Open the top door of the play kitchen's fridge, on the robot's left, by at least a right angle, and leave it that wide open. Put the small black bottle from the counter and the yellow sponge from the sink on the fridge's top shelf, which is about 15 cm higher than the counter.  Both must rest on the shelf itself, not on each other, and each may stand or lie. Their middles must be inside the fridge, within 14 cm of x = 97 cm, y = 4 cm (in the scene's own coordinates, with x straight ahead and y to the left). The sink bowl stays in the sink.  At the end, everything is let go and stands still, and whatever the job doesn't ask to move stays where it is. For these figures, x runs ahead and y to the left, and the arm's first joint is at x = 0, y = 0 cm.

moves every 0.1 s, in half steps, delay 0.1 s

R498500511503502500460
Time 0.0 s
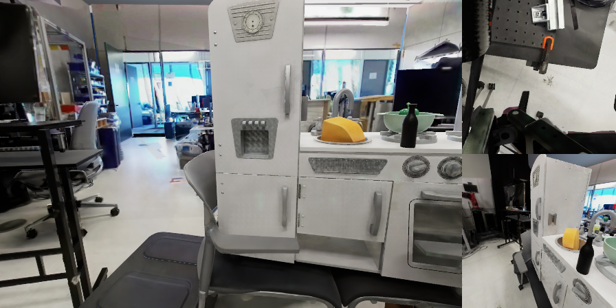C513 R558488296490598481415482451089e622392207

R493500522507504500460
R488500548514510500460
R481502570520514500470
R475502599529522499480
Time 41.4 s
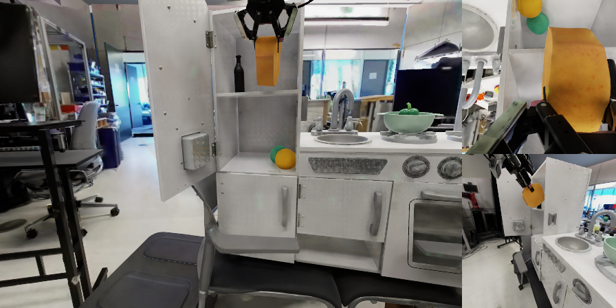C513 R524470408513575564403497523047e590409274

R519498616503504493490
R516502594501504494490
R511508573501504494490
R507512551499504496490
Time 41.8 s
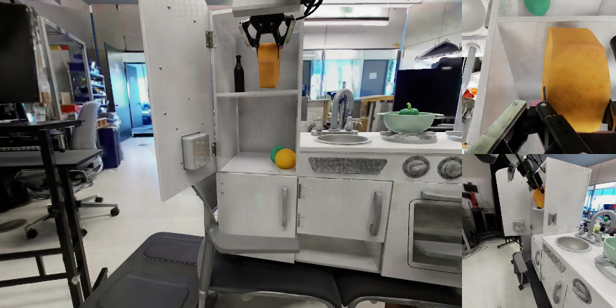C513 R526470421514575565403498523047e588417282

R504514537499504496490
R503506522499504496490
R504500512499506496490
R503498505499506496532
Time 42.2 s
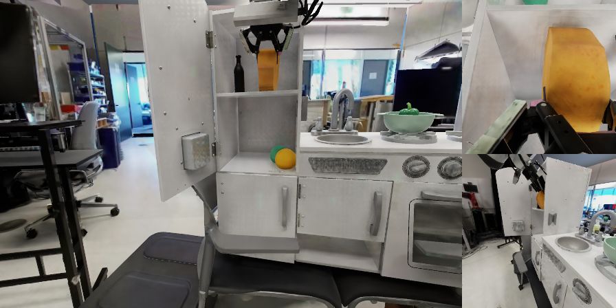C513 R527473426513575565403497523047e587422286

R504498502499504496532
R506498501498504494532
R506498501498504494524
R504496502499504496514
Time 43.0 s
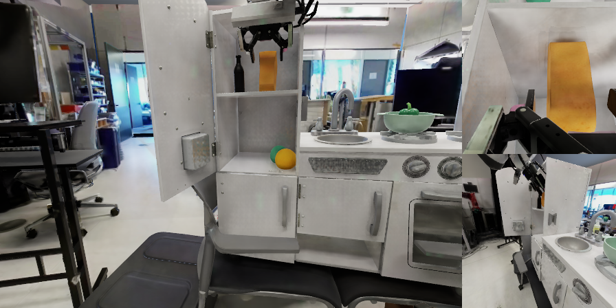C513 R527472427516575565403500525078e585424287

hold
hold
hold
hold
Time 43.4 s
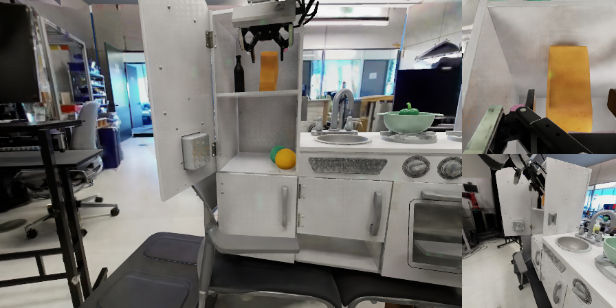C513 R527472427517574565403500525078e585424287

hold
hold
hold
hold
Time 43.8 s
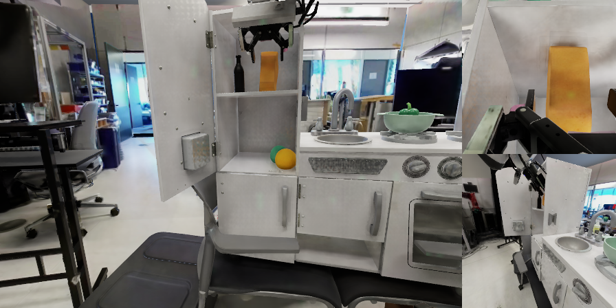C513 R527472427517574565403500525078e585424287

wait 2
R497498485
R494498475
R487496443
R481492415
R475486383
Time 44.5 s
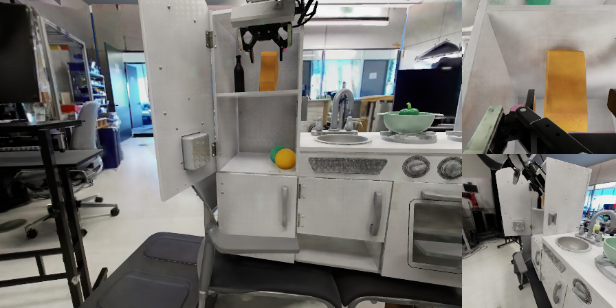C513 R526473425516575564403500524078e585422285

R476482360
R482482358
R490486362
R501490388
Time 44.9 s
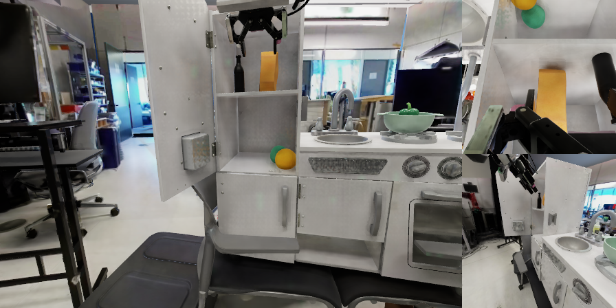C513 R518470407516576564403500524078e586412276

R509496413
R514498444
R514502465
R511502477
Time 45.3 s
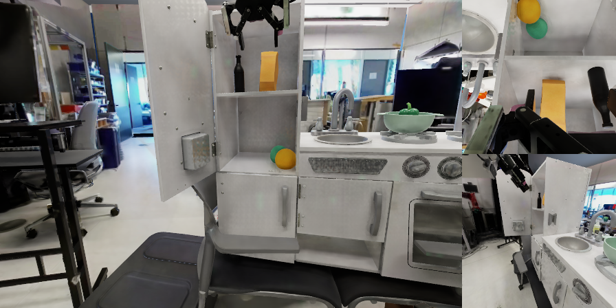C513 R518469399516576563403501524078e588407270

R508502484
R508500487506502501500
R506498488506502501500
R506496491
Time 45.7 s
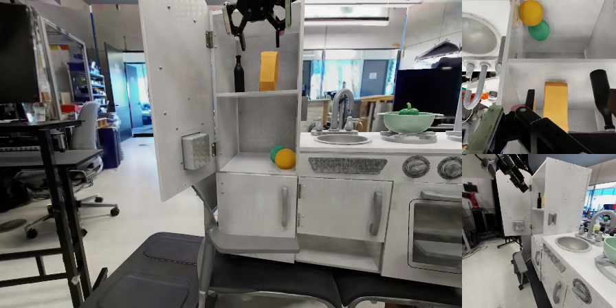C513 R519470398517576563403501525078e588406269

R504496492
R505498497
hold
R502502503
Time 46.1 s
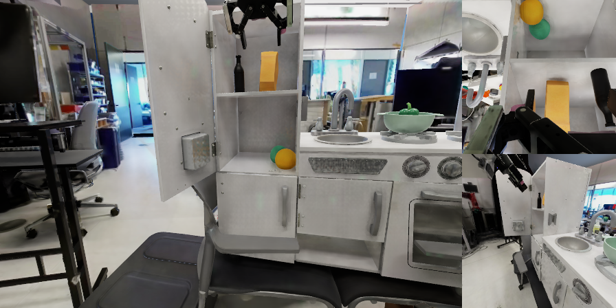C513 R519469396517574565403500525078e589404267

R501502504
R499502506
R498500504
R497500502
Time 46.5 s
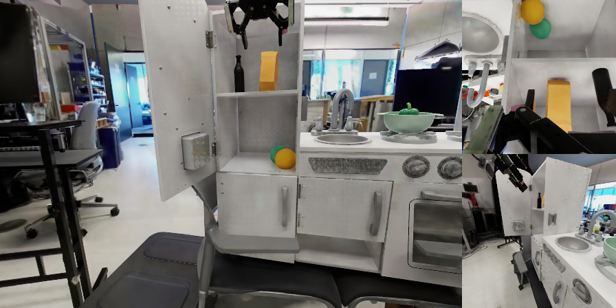C513 R520469396517574565403500525078e589404267

R497500502
R497500502
R497500502
R497500502
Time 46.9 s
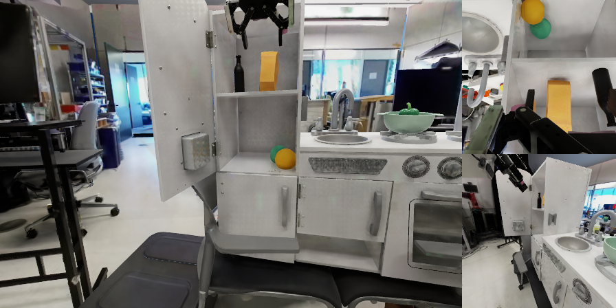C513 R520469396517574565403500525078e589404267

R497500502
R497500502
R497500502
R497500502
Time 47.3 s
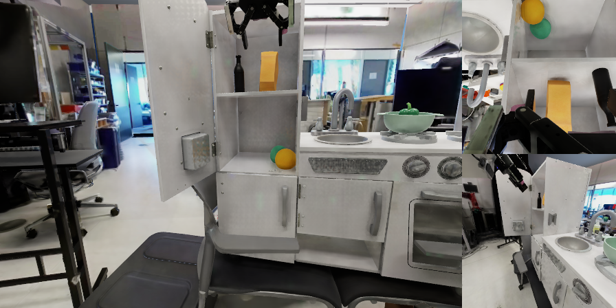C513 R520469396517574565403500525078e589404267

R497500502
R497500502
R497500502
R497500502
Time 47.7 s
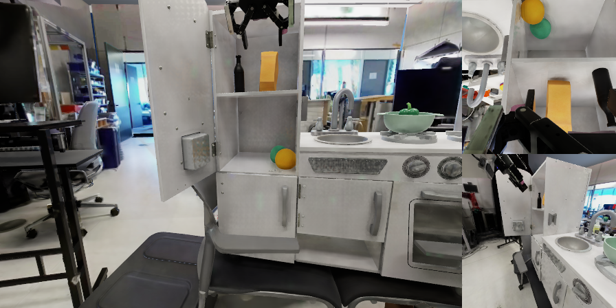C513 R520469396517574565403500525078e589404267

R497500502
done
